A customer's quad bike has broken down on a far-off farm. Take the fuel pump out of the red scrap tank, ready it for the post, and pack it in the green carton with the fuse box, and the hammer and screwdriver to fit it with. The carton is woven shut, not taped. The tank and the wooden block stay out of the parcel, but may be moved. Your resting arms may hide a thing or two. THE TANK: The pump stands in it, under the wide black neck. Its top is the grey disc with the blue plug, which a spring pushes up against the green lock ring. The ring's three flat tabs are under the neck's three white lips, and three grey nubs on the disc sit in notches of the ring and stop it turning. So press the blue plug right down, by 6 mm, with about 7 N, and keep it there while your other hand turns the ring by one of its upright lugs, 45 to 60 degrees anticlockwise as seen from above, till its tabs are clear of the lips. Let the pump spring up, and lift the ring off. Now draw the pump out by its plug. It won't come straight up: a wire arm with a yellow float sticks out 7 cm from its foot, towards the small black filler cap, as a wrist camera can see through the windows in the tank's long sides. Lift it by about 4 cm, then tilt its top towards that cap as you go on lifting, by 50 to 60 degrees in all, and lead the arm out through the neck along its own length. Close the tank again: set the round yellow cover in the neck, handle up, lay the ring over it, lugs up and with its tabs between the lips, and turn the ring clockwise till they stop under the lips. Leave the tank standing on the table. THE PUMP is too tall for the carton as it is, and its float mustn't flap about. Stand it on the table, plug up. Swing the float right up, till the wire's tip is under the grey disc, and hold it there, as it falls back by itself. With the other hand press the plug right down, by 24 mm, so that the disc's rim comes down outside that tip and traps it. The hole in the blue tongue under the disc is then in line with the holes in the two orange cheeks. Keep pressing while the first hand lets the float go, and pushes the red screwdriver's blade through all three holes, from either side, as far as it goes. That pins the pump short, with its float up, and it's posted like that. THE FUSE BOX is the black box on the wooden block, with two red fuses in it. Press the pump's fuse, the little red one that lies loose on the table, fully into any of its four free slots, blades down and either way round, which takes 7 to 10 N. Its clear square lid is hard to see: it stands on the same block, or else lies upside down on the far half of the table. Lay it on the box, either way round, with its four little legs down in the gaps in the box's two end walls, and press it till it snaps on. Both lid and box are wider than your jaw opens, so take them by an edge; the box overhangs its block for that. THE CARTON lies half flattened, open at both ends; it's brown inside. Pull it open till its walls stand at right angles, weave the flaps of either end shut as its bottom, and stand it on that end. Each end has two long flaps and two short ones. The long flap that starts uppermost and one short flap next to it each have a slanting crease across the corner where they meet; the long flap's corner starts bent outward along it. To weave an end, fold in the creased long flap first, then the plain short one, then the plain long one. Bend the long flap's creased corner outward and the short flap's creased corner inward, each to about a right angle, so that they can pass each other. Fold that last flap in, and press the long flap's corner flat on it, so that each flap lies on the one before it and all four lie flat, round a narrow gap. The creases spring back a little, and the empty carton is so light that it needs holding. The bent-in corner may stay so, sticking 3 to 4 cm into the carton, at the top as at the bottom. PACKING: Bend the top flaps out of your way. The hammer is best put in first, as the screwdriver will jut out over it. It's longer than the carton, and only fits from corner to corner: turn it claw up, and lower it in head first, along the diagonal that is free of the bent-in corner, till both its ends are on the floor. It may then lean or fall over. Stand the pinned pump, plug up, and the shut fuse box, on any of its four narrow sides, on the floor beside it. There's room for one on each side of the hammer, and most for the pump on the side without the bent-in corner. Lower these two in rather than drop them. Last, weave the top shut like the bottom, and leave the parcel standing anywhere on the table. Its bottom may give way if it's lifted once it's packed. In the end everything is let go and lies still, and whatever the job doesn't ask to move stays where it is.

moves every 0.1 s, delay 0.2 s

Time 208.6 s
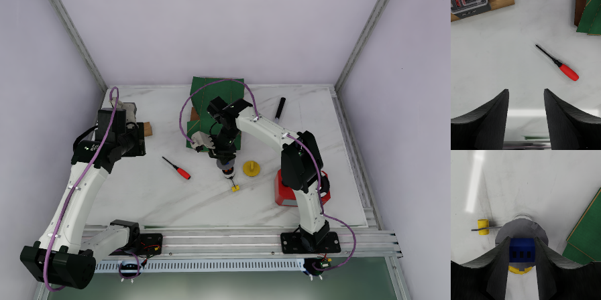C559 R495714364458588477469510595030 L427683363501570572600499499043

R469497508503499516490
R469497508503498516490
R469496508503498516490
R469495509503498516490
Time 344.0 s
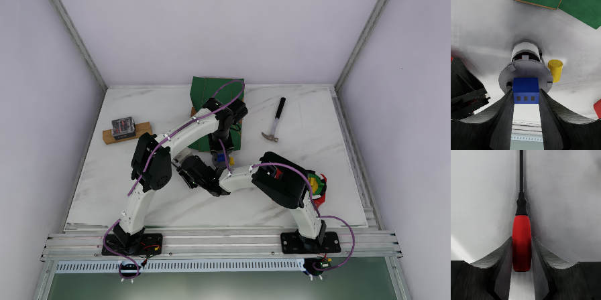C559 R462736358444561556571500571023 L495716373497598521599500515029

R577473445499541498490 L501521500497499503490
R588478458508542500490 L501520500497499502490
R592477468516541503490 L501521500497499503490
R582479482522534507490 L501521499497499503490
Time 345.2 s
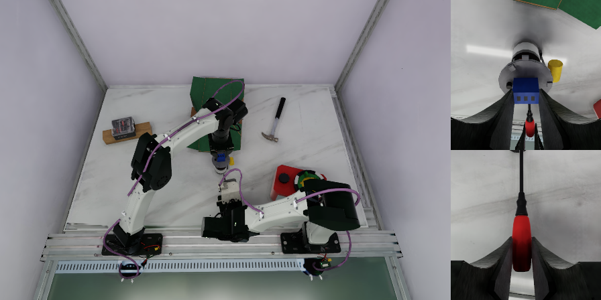C559 R504728330490554583598493516023 L495716373497598521599500515029

R499484507506501505490 L501521500497499503490
R501484507506501505490 L501521499497499503490
R501484507506501505490 L501521500497499502490
R501484507506501505490 L501521500497499502490
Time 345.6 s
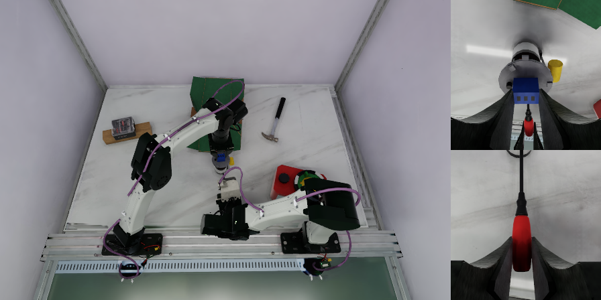C559 R503728331489554584599495516023 L495716373497598521599500515029

R501484507506501505490 L501521500497499503490
R501484507506501505490 L501521499497499503490
R501484506505501505490 L501521499497499503490
R501486506505501504490 L501521500497499503490
R500490504503501503490 L501520500497499502490
R501496503 L501521500497499503490
R501497502 L501521500497499503490
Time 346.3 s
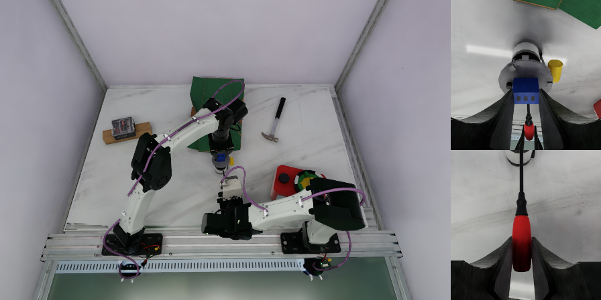C559 R503725332488551585599498516023 L495716373497598521599500515029

R501497502 L501521499497499503490
R501497502 L501521500497499503490
R501497502 L501521500497499503490
R501497502 L501521500497499503490
R501498502 L501521500497499503490
R501498502 L501521500497499503490
R501498501 L501521500497499502490
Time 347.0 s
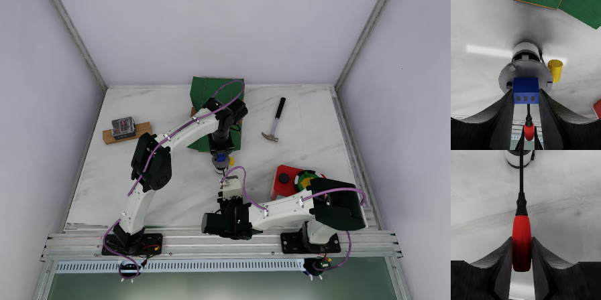C559 R503724332488550586599498515023 L495716373497598521599500515029

L501521500497499502490
L501521500497499503490
L501521499497499503490
L501521499497499503490
L501521500497499503490
L501521500497499503490
L501521500497499503490
L501521500497499502490
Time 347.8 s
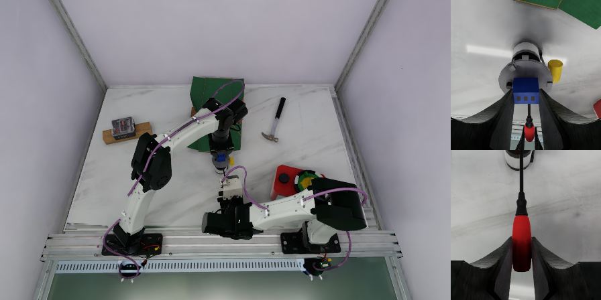C559 R503724333488549586599498515023 L495716373497598521599500515029

L501521500497499503490
L501521500497499503490
L501521499497499503490
L501521500497499503490
R498501503 L501521500497499503490
R497501505 L501521500497499503490
R496501507 L501521500497499502490
R495501507 L501520500497499502490
R495502504 L501521500497499503490
R494502502 L501521499497499503490
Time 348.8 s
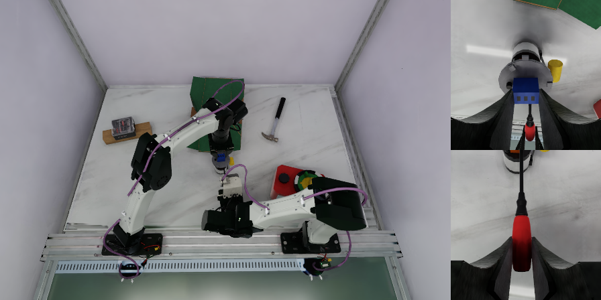C559 R503723334488549586599498514023 L495716373497598521599500515029

R494501501 L501521499497499503490
R494501501 L501521500497499503490
R494501501 L501521500497499503490
R494501500 L501521500497499503490
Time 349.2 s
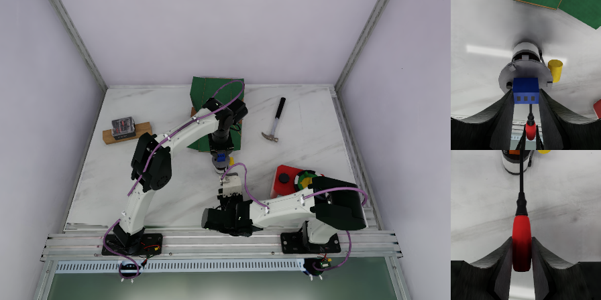C559 R503723335489549586599496515023 L495716373497598521599500515029

R494501500 L501521500497499503490
R494501500 L501521500497499503490
R494501500 L501521500497499503490
R494501500 L501521500497499502490
R494501500 L501521499497499503490
R494501500 L501521500497499503490
R495501500 L501521500497499503490
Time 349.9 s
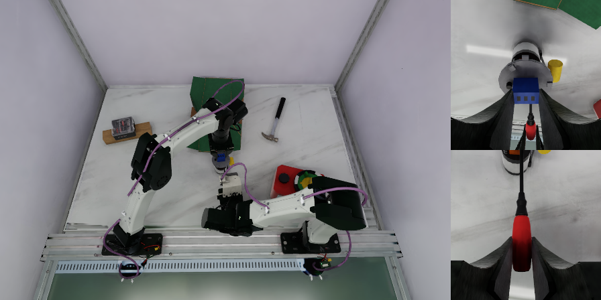C559 R503723335489549586599497515023 L495716373497598521599500515029

R496501500 L501521500497499503490
R499501499 L501521500497499503490
L501521500497499503490
L501521499497499502490
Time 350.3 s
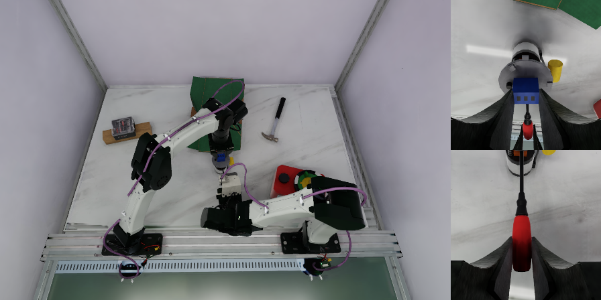C559 R502723335487549586599499515023 L495716373497598521599500515029

L501521499497499502490
L501521500497499503490
L501521500497499503490
L501521500497499503490
L501521500496499503490
L501521500497499503490
L501520500497499503490
L501520499497499503490
L501521500497499503490
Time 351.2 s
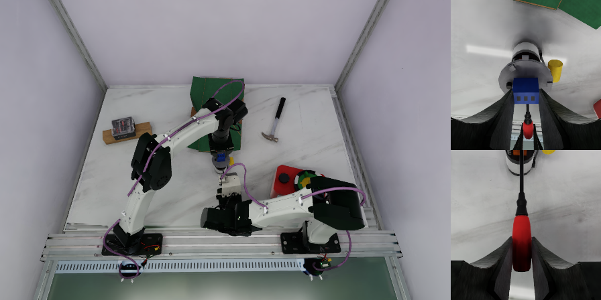C559 R502724335488549586599498515023 L495716373497598521599500515029

L501521500497499503490
R498499500 L501521500497499503490
R498499500 L501521500497499503490
L501521500497499503490
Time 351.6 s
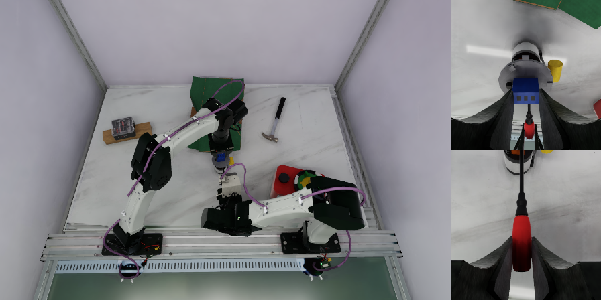C559 R502724335488549586599497515023 L495716373497598521599500515029

L501521500497499503490
L501521500497499503490
R498500502 L501521500497499503490
R498500504 L501521500497499503490
R497500505 L501521500497499503490
R497500506 L501521500497499503490
R496500506 L501521500497499503490
R496500505 L501521500497499503490
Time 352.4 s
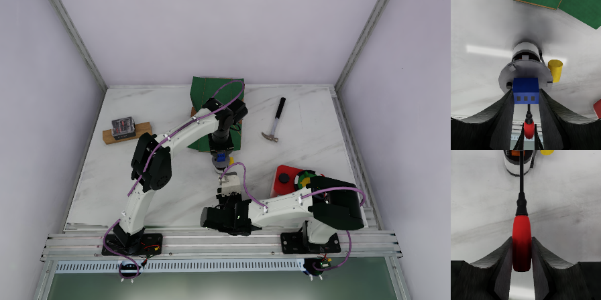C559 R502724336489549586599497515023 L495716373497598521599500515029

R496500505 L501521500497499503490
R496501504 L501521500497499503490
R496501504 L501521500497499503490
R495501505 L501521500497499503490
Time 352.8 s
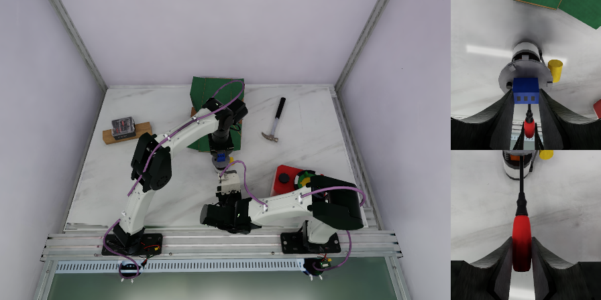C559 R502723337489549587599497514023 L495716373497598521599500515029

R495501506 L501521500497499503490
R495501507 L501521499496499503490
R494501508499500503490 L501521499496499503490
R494501509499501504490 L501521499496499503490
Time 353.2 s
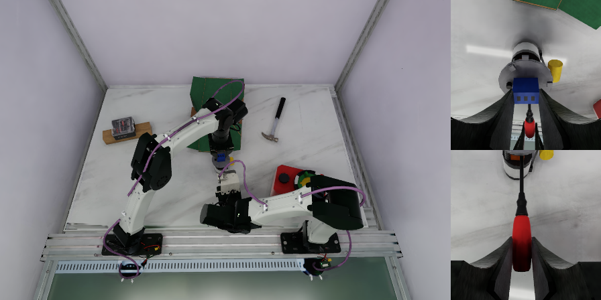C559 R502724338489549587599495515023 L495716373497598521599500515029

R494501508500500504490 L501520497496499503490
R494500509500501504490 L501521496495499503490
R494500509500500504490 L501521495495499503490
R494500509500501504490 L501521494495499503490
